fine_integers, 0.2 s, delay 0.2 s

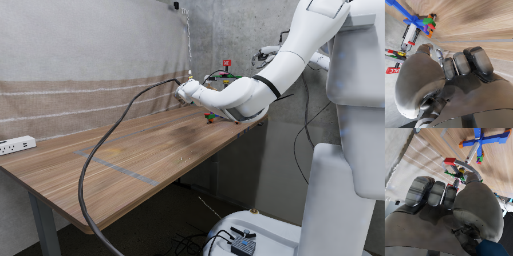R 362 -459 352, 54 12 -83, -82 -14 -56, 21, tips -48 -147 232, -45 -173 232, -20 -142 134, 1 -143 131, 21 -149 123. L 563 -62 180, -10 -75 -65, 99 -14 1, 11, tips -61 154 216, -61 173 216, -32 149 122, -11 151 120, 9 157 112. Camera -16 916 329, 50 -82 -27, -85 -52 0
36202,-45910,35185,-20193,16897,-4925,2077,-4765,-14655,23219,-4467,-17281,23150,-1992,-14227,13416,115,-14289,13079,2089,-14872,12350,56293,-6167,17971,18463,15915,-8427,1130,-6114,15433,21599,-6065,17302,21627,-3163,14884,12224,-1066,15058,11974,904,15654,11243

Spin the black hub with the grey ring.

35458,-47191,35063,-19994,17137,-4862,2367,-4757,-14669,23214,-4460,-17260,23143,-1993,-14228,13415,115,-14290,13077,2089,-14872,12349,56286,-6170,17971,18470,15926,-8433,1299,-6112,15448,21593,-6055,17275,21617,-3163,14884,12224,-1066,15059,11973,904,15655,11242
